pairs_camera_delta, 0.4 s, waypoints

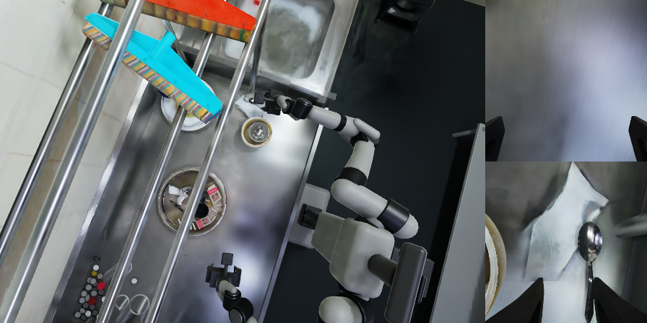R 97 -265 1004, -50 -13 86, 10 -99 -10, 36. L -81 451 924, -8 -8 99, 98 15 9, 90. Camera 1081, 0 -8 -100

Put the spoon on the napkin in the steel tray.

R: position x=+16 y=-38 z=+68 rotation rx=-0.8 ry=+0.2 rz=+5.3 grip=-8 | L: position x=-2 y=+1 z=-2 rotation rx=+0.0 ry=-0.1 rz=+0.1 grip=+1
